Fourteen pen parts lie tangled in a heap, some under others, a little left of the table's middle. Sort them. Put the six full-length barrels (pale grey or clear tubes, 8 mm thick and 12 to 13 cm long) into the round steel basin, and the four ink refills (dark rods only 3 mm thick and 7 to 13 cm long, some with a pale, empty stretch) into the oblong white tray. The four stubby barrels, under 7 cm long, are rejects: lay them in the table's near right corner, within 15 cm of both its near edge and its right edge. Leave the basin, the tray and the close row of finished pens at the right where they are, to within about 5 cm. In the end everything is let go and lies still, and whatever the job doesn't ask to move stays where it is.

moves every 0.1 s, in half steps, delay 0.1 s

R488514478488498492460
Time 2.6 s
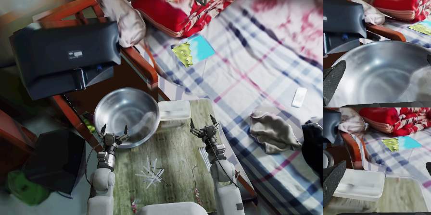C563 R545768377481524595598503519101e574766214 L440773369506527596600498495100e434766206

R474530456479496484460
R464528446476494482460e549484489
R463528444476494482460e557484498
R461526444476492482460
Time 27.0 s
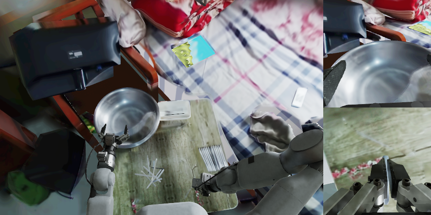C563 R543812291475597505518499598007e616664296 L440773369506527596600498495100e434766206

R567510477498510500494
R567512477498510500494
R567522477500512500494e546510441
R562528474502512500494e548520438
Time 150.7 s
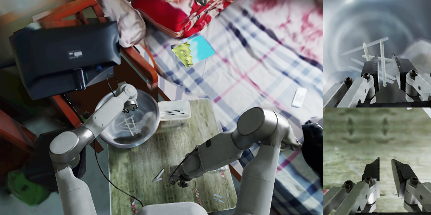C563 R513815301486599496483502599019e575663320 L452801396493598517595502532018e412701308

R461502517503492504500
R458504516501490504500
R455504519503488506500e487518506
R474502513503494504500e503516504
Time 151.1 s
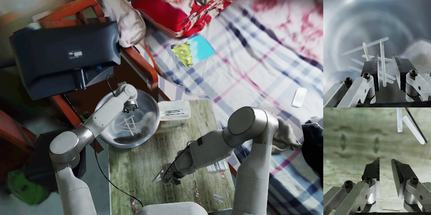C563 R506815303485599496476500597019e570664322 L452801396493598517595502532018e412701308

R477502508
R477500510500498502500
R476500511500496502500
R479502510
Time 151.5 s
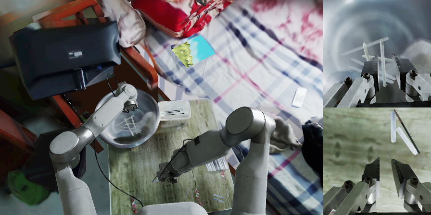C563 R503815304484599495475501597019e569666322 L452801396493598517595502532018e412701308

R479502510502496502500e502514502
R483500507e507516503
R483500505
R483500509500498502500
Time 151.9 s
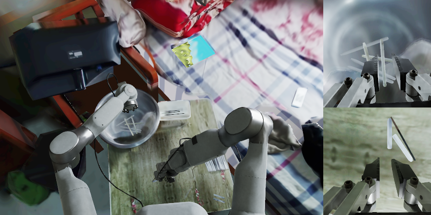C563 R499816305483598495473500596019e568668323 L452801396493598517595502532018e412701308

R489500506
R495500505
R496500503
R496500503
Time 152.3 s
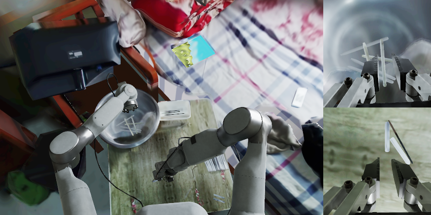C563 R498816305483598495472500596019e567669323 L452801396493598517595502532018e412701308

R496500503
R496500503
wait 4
R483512497
R464526492
R457534488500498500500
R459536487
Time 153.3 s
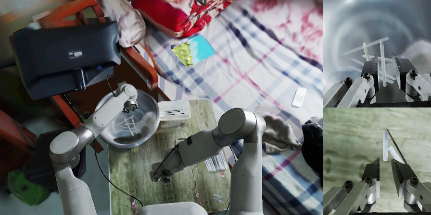C563 R492820304483598496471499596019e564674324 L452801396493598517595502532018e412701308

R470542491500498500500e485558507
R479548494e494564503
R491540496
R498528498
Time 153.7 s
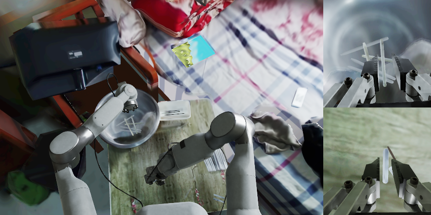C563 R487828302482598495470499595019e560683325 L452801396493598517595502532018e412701308

R500516502
R502512502
R502508502500498498481e508514499
R504504499500498498481e510512498
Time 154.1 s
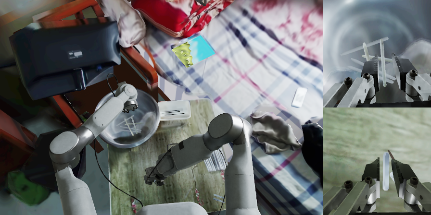C563 R487831302483598495469499595009e560686325 L452801396493598517595502532018e412701308

R502500500498502500489
R502500500500502500494
R502500500500500500494
R502500498500500500494
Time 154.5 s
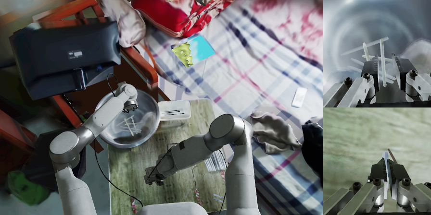C563 R487831303483598495470499595007e561686325 L452801396493598517595502532018e412701308

R502482498
R502462500
R498438502
R498424502
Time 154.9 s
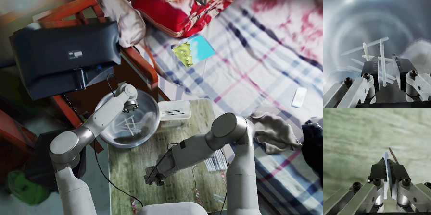C563 R488824302483598495470499595007e563682325 L452801396493598517595502532018e412701308

R498418500
R500418500
R500450500
R498482500
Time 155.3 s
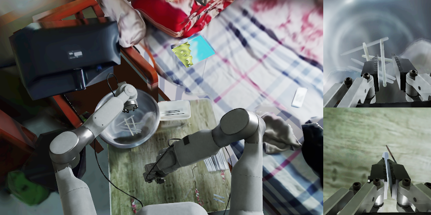C563 R487810303482598495470499595007e566673324 L452801396493598517595502532018e412701308

hold
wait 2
R528502497500506498494
R553506492500512498493
R571510489502514498494
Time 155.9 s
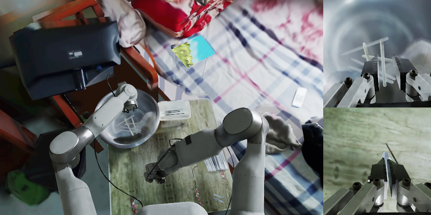C563 R492810302483598496474499596007e570671323 L452801396493598517595502532018e412701308

R570512485502514498494e531478490
R570512483500514498494e521472490
R573510489502512498494
R575510488502514498494
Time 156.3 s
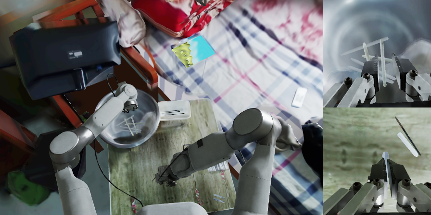C563 R505813300483599499484498599007e577668321 L452801396493598517595502532018e412701308

R570510485502514498494e532484486
R568510485502514500494e524480487
R573510487502514498494
R573510487502514498494
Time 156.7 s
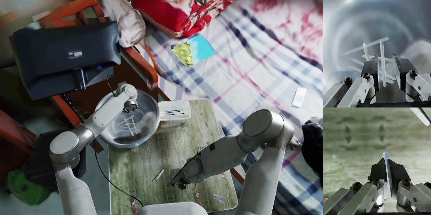C563 R519815298484599503494496600007e585666318 L452801396493598517595502532018e412701308

R569508487502514500494
R569510487500514500494
R571510487500514500494
R571510489502514500494
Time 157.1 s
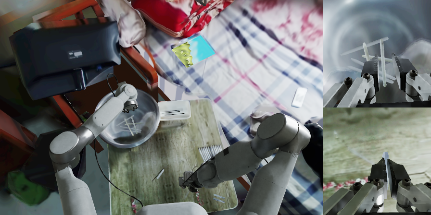C563 R534817296484599506505495600007e597666312 L452801396493598517595502532018e412701308

R571510487502516500494
R569510487502516500494
R569510487502514500494
R569510487502514500494
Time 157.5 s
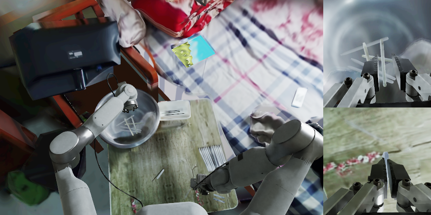C563 R545818294484598508514494599007e606666306 L452801396493598517595502532018e412701308

R571510489502514500494
R571512489502514500494
R572514491502516500494
R570520493502516500494e557512445
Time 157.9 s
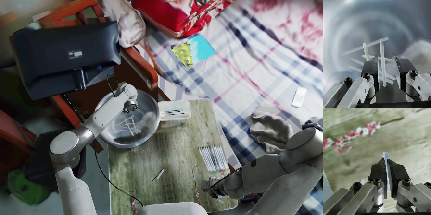C563 R558821292484598511524493597007e615666298 L452801396493598517595502532018e412701308

R570524493502516500494e558518440
R558534493502514500494
R544540496502510500494
R526532497
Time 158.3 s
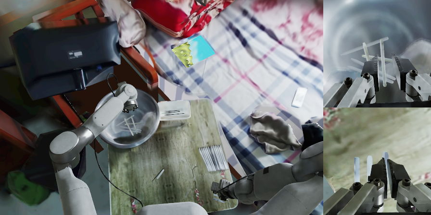C563 R569827291485598514533492594007e623669290 L452801396493598517595502532018e412701308

R512518500e521522480
R503506504502500500514e518514478
R502504502500500500513
R500502502500500500511
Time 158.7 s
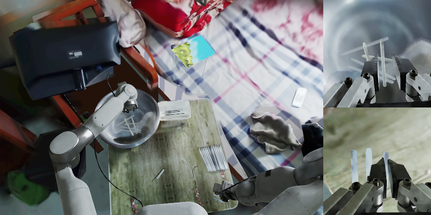C563 R570829291485598514533492594016e625673288 L452801396493598517595502532018e412701308

hold
hold
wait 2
R498468502
R494438503
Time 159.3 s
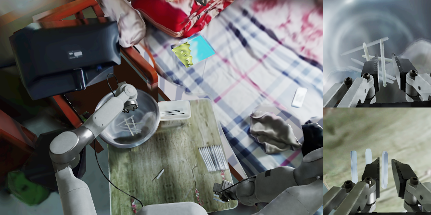C563 R571827291486598514533491594019e626670287 L452801396493598517595502532018e412701308

R471414507
R454404513e510436453
R463438509e512464463
R480476504
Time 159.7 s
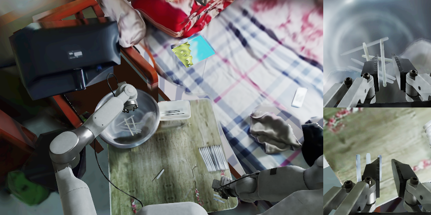C563 R565811293486598514533491594019e627660281 L452801396493598517595502532018e412701308

R499498496
hold
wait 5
R472502505499488496500
R445504510499476494500
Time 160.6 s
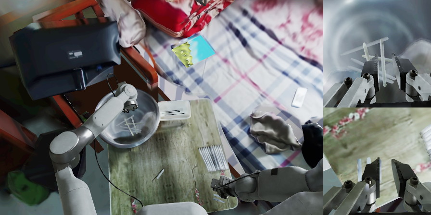C563 R564812293487598513531491595019e625660284 L452801396493598517595502532018e412701308

R422502517499468496500
R423504514499468496500
R424504516500468498500
R428504517499470496500
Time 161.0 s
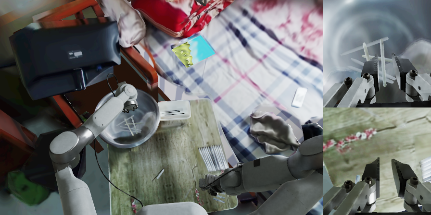C563 R548812295488599509506492599019e611662300 L452801396493598517595502532018e412701308

R428504519499470496500e401496581
R424506518500470498500e392490577
R428506519499470496500
R428506517499470496500
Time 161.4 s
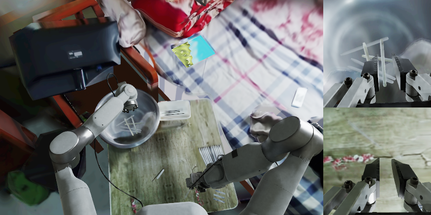C563 R534813297490599505485494599019e593662313 L452801396493598517595502532018e412701308

R427504522500470498500
R426504520500470498500e397488535
R425504524500470498500e398488529
R425504524500468498500
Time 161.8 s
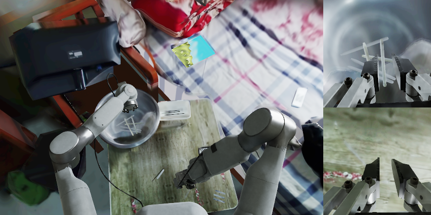C563 R522814299491600501466496594019e577661319 L452801396493598517595502532018e412701308

R424504526500470500500
R422504520498470500500
R423504522500470500500e453520511
R423504524500470500500e465530510
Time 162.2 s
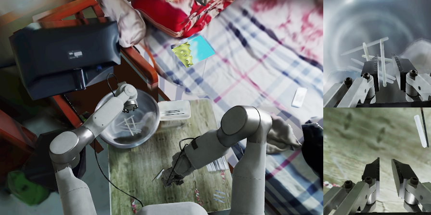C563 R507814303493600498444498583019e561662322 L452801396493598517595502532018e412701308

R428504517498474502500
R434504516498478502500
R450504513498482500500e487530506
R468502512500490502500e516536507
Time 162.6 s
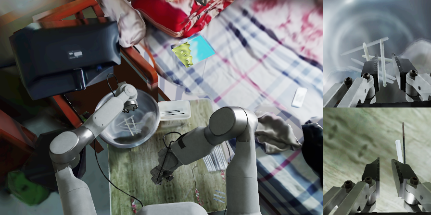C563 R497815305494600495432499573019e556666323 L452801396493598517595502532018e412701308

R471502507501496504500
R472502503498494502500
R472502505498492500500e503526504
R477502506e513532506
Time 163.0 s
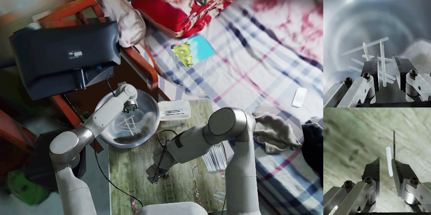C563 R494815306494600494429500570019e556669324 L452801396493598517595502532018e412701308

R476502502500498502500
R478500504500496502500
R479500506500494502500
R478500504e509528502
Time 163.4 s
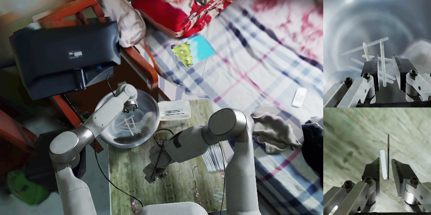C563 R490815307493600494427499569019e557673324 L452801396493598517595502532018e412701308

R486502503e515528503
R489502498
R494500501
R494500501
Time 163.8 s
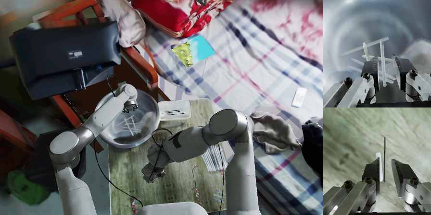C563 R489816307493600494427499568019e558675325 L452801396493598517595502532018e412701308

R496500503
R496500503
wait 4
R495526493
R492550487
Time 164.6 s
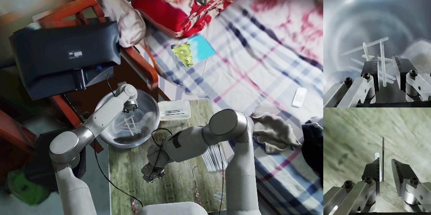C563 R488817307492600494427498568019e557678325 L452801396493598517595502532018e412701308

R495564485
R499564492e502576500
R500548498e514566497
R497530494
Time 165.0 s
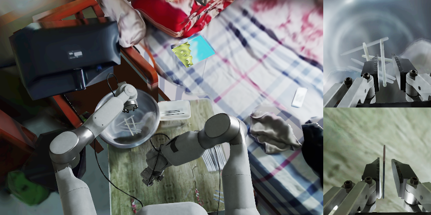C563 R487829305493600494427499568019e556687325 L452801396493598517595502532018e412701308

R496514501
R500510500
R500508500500498500481e514524497
R500508500500498500481e516528497
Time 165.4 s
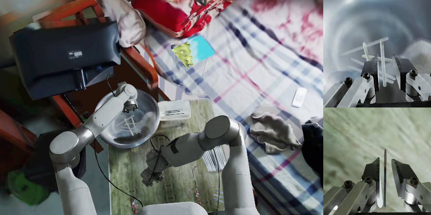C563 R487831305493600494426499567012e557692325 L452801396493598517595502532018e412701308

R498506498500502500488
hold
R502482500
R502460500
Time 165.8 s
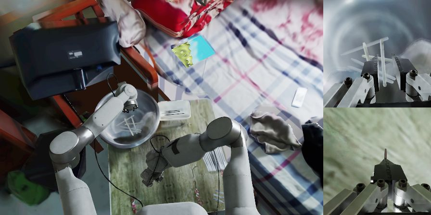C563 R487829305493600494427499568002e560692325 L452801396493598517595502532018e412701308

R500434500
R498422500e529458501
R498418500e530458498
R496418499
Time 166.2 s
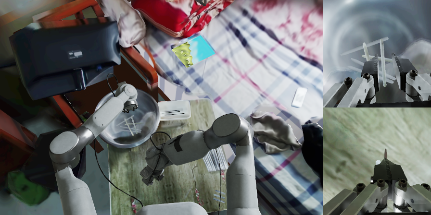C563 R487815305493600494427499568002e563686325 L452801396493598517595502532018e412701308

R498448498
R498480498
R501498496
R502500498
